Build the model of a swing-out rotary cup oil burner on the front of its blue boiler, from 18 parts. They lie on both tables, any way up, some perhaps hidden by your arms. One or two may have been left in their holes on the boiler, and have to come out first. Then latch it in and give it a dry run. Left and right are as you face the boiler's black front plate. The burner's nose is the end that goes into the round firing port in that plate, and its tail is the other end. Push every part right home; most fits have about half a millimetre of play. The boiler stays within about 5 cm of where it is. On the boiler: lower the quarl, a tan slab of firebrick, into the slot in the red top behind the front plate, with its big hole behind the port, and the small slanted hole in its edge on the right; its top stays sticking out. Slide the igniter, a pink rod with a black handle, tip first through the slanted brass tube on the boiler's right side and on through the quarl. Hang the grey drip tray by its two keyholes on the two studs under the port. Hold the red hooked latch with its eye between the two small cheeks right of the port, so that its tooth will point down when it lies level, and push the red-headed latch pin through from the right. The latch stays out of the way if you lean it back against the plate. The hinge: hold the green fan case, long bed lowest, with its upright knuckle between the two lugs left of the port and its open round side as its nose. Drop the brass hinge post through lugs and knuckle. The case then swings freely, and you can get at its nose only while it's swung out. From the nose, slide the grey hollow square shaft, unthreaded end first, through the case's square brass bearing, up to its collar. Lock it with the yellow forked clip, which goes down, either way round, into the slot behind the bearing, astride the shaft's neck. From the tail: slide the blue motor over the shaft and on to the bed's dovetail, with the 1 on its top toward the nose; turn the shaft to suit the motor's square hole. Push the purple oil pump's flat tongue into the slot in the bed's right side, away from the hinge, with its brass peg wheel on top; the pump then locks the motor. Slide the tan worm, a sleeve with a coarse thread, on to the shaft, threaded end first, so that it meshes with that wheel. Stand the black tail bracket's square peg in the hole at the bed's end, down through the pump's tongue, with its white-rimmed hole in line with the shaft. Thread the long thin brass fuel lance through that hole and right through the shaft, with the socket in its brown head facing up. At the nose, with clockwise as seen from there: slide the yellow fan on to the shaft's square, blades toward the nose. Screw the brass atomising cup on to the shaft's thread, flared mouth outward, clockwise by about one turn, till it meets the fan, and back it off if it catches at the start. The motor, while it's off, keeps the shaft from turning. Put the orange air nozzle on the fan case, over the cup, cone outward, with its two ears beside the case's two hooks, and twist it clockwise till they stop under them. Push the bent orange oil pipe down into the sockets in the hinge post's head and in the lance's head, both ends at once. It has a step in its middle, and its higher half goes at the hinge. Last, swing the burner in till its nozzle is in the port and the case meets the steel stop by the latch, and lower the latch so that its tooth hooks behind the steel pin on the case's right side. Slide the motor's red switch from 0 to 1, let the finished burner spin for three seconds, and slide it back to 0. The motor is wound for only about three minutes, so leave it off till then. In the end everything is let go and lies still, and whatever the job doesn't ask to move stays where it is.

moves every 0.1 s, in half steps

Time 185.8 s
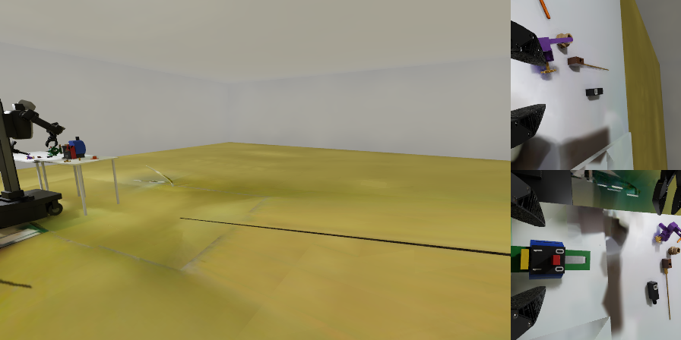C513 R000602999453585523544501590077e000541999 L000627999526541587594510467051e000530999

R508522503499500492500 L423520502502460499500
R508510503 L436516503504466498500e534528468
R510506502 L455510502502478499500e527522476
R510506502 L466508501500484500500
R510506502 L481504501501492502500
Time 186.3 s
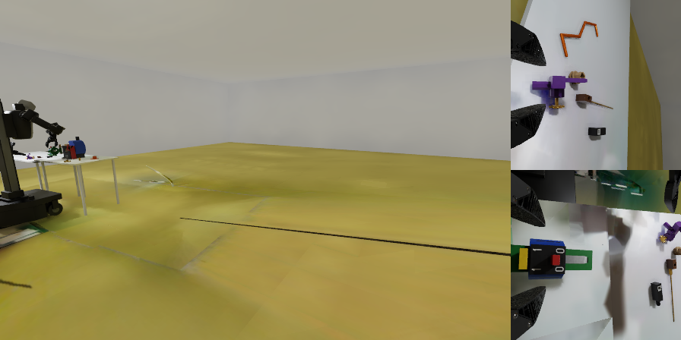C513 R000604999455586522544500590077e000541999 L000630999502539592599510494051e000536997

R509506501 L493502499
R509506501 L497502497
R509506501
R510506502
R510506502
R507506501
R507504501
R507504501
R507504501
R507504501
R507504501
R507504501
R503502501
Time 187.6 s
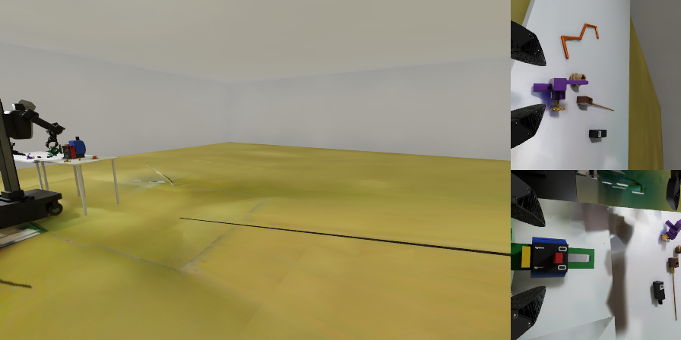C513 R000605999456587522544499590077e000541999 L000630999501539592599510494051e000537998

hold
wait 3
R490522507502506499500 L500510526
R480542515502510499500 L500520552
R473548507 L504520561
R477542508 L504520555
